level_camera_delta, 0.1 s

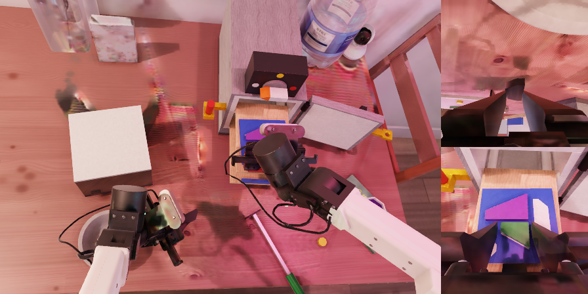R 199 686 306, -3 71 71, 100 0 4, 43. L 31 794 161, 62 72 32, -48 2 88, 20. Camera 847, 14 91 39, 99 -15 0

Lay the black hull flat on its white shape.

R500500500500500500499 L501495504503500499489
